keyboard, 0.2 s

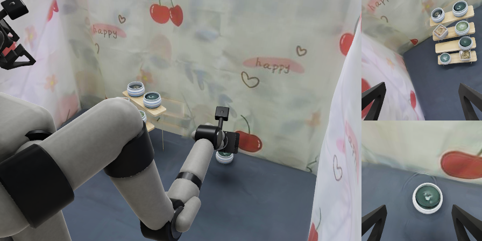R 137 704 855, 18 66 73, 97 -2 -23, 78. L -400 326 762, 34 65 68, 61 39 -69, 89. Camera 818, 0 58 81, 100 0 0

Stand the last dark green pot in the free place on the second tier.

R> d12 f13 w4 i1 e4
